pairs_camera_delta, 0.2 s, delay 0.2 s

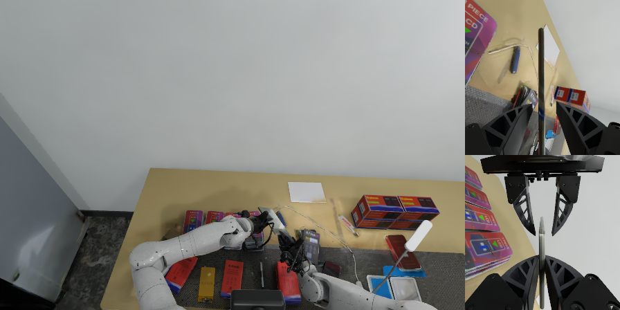R 221 354 1110, -40 -58 71, 49 -79 -37, 5. L 168 303 1141, 66 5 75, 48 -79 -38, 39. Camera 1292, 2 -68 -74

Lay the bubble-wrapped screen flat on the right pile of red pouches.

R: position x=+0 y=+0 z=+0 rotation rx=+0.1 ry=+0.0 rz=+0.0 grip=-5 | L: position x=-19 y=-1 z=-19 rotation rx=+0.0 ry=-0.2 rz=+0.0 grip=+1
